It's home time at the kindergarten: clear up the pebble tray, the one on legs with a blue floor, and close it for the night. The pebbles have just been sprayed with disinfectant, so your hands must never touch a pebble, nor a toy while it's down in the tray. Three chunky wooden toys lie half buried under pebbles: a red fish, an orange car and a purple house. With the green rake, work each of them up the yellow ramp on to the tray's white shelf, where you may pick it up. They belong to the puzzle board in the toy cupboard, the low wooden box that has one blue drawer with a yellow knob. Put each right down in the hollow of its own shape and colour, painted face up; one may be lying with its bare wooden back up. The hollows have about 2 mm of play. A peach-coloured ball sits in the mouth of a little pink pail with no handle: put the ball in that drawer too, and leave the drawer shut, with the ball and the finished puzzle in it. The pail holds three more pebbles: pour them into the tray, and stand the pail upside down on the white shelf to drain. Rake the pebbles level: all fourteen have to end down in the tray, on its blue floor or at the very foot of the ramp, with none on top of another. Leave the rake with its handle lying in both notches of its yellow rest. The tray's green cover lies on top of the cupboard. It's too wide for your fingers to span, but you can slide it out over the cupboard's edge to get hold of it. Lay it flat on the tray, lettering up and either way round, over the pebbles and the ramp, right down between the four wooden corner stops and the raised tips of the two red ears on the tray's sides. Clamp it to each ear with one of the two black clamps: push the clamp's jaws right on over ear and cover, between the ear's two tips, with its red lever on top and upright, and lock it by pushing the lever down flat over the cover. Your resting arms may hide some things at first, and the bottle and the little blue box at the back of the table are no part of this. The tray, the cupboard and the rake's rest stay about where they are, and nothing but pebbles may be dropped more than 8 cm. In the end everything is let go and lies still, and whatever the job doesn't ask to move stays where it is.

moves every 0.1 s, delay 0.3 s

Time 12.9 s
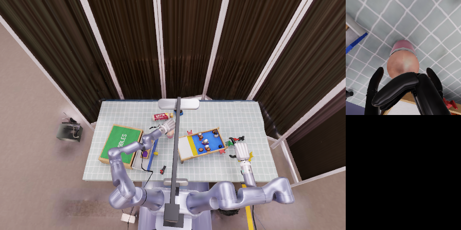C559 R589781354437566541494444583101e618718277 L491815401512598484577501563078e418743329

L500502500
hold
L500500500500500499460
L500500500500500499460
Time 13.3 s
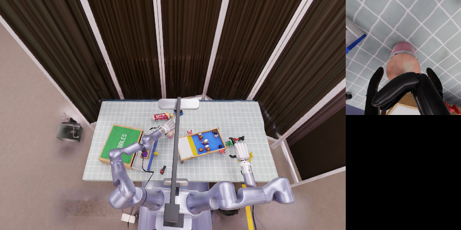C559 R589781354437566541494444583101e618718277 L490817401512598484577501564078e418745328

L500500500500500500481
L501500500500500500492
L500500500500500500492
L500500500500500500492
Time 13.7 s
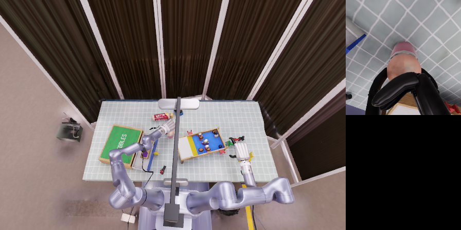C559 R589781354437566541494444583101e618718277 L490817401513598484577500563052e418745328

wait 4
L500491500
L501483500
L500477501
L499478501
L498487501
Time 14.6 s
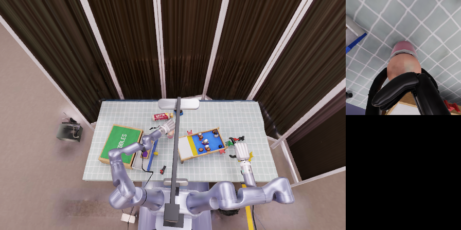C559 R589781354437566541494444583101e618718277 L491815401513598484577500563052e418744328

L499496501
hold
hold
hold
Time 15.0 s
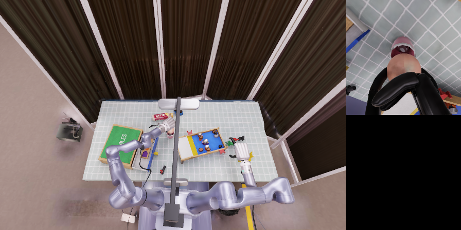C559 R589781354437566541494444583101e618718277 L491808401513598484577500563052e415738330

L494489493
L489477487
L482484480501499501490
L477495475
L477502472
L477500474
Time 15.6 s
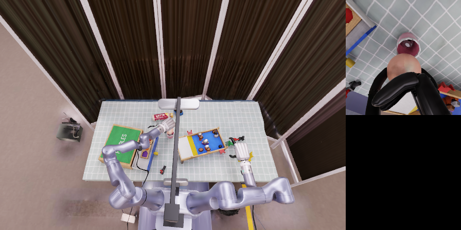C559 R589781354437566541494444583101e618718277 L488803397513598484578500563052e411736328

L477501473501499500490
L477501473
L485501484e488498486
L485501484e488496486
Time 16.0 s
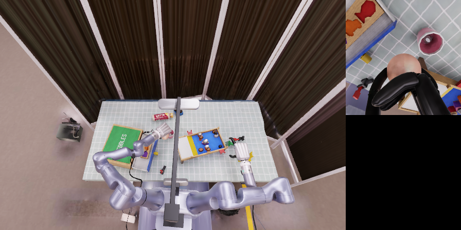C559 R589781354437566541494444583101e618718277 L480803385513598484577500564052e401737320

L480501477501500502490
L477503471
L485501484
L485501484
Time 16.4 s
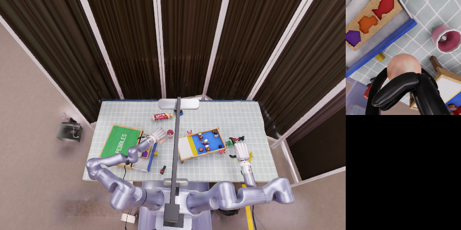C559 R589781354437566541494444583101e618718277 L473804377513598485577500564052e394737311

L481501477
L475503472
L474503473
L475502473
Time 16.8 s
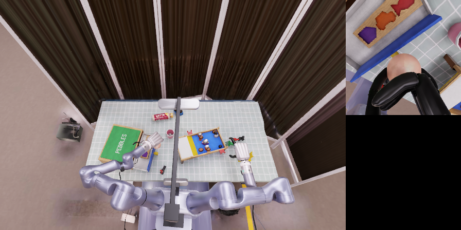C559 R589781354437566541494444583101e618718277 L466804368512598485576500565052e388737300

L474502474
L474502475
L473502475500500499490
L474502475
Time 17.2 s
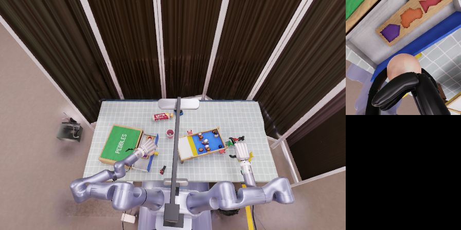C559 R589781354437566541494444583101e618718277 L455806357512598485576501565052e383735284

L476510479
L479517482500501500490
L489523489
L497524496
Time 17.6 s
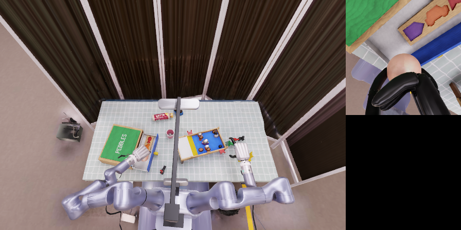C559 R589781354437566541494444583101e618718277 L445807347513598485576500564052e383731268

L502519498
L501516499
L502514500
L502512500
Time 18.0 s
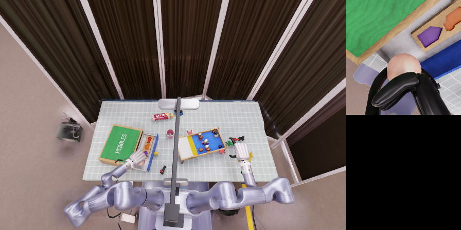C559 R589781354437566541494444583101e618718277 L440816343513598484577500564052e385735261

L502509500
L501507500
L502504500
L502504500
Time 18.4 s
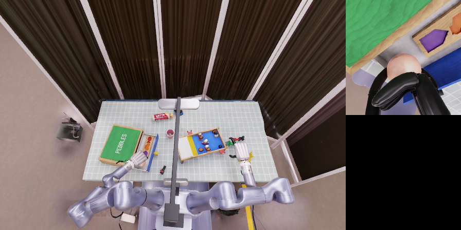C559 R589781354437566541494444583101e618718277 L440822343513598484577500564052e387740261

L501506500
L501507500
L502505500
L502502500
